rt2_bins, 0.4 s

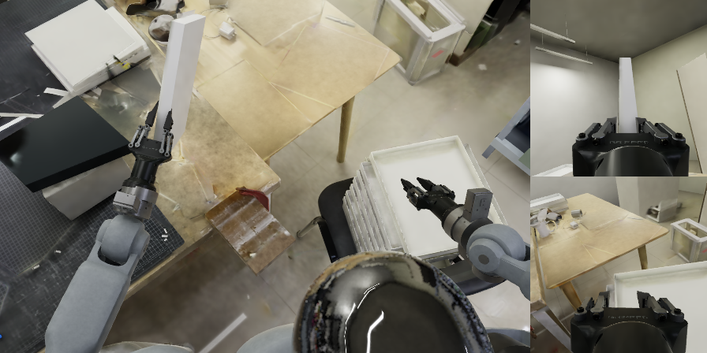R 455 -304 172, 82 18 -55, 10 -98 -17, 42. L 581 266 351, 91 -30 29, -27 -95 -16, 28. Camera -25 89 1115, 48 -3 -88, -7 -100 0

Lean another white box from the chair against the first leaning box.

0 112 132 120 122 132 129 148 142 167 127 103 160 141 255
